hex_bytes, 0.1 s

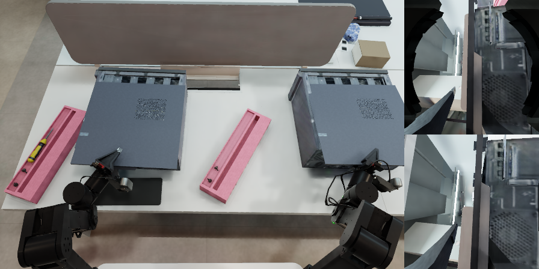R 568 812 403, 54 -13 83, 6 99 12, 35. L -270 824 404, 53 -10 84, -1 99 12, 35. Camera 999, 1 86 50, 100 -1 0

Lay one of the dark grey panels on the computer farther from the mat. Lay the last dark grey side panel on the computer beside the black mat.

80A7F28008078058066D27FB7F980180280280D6E3
